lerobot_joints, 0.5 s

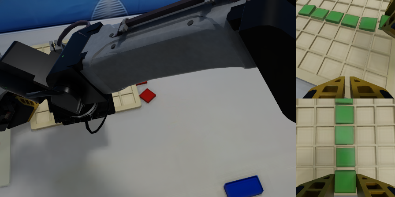R joints 57 123 87 -38 26 55, 309 122 28, 50 -1 -87, -2 -100 0, 23. L joints 20 113 59 -37 52 93, 341 218 19, 27 -73 -62, -95 -32 -3, 4. Camera -40 95 546, 53 -15 -84, -27 -96 0
{"right_j1.pos": 57.2, "right_j2.pos": 123.0, "right_j3.pos": 87.4, "right_j4.pos": -38.0, "right_j5.pos": 25.6, "right_j6.pos": 54.9, "right_grip.pos": 24, "left_j1.pos": 20.3, "left_j2.pos": 112.6, "left_j3.pos": 59.1, "left_j4.pos": -37.1, "left_j5.pos": 51.8, "left_j6.pos": 92.9, "left_grip.pos": 4}

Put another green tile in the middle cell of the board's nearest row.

{"right_j1.pos": 57.2, "right_j2.pos": 123.4, "right_j3.pos": 87.6, "right_j4.pos": -38.0, "right_j5.pos": 25.3, "right_j6.pos": 54.9, "right_grip.pos": 19, "left_j1.pos": 20.4, "left_j2.pos": 112.8, "left_j3.pos": 57.8, "left_j4.pos": -37.1, "left_j5.pos": 48.5, "left_j6.pos": 92.1, "left_grip.pos": 4}
